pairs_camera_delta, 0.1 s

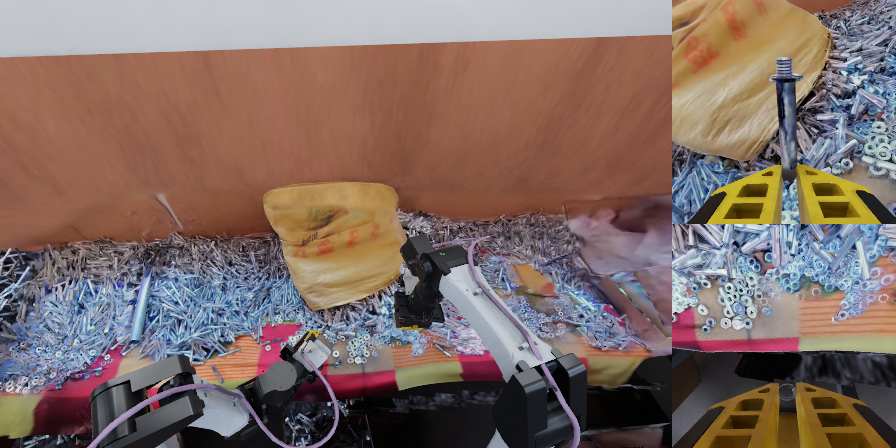R 162 235 756, -19 69 70, 98 12 15, 10. L -44 276 793, 47 -49 73, 77 64 -7, 7. Camera 1189, 1 -69 -73

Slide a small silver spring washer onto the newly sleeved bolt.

R: position x=-47 y=-10 z=-4 rotation rx=+0.3 ry=-5.0 rz=+1.2 grip=-10 | L: position x=+0 y=+0 z=+0 grip=-7
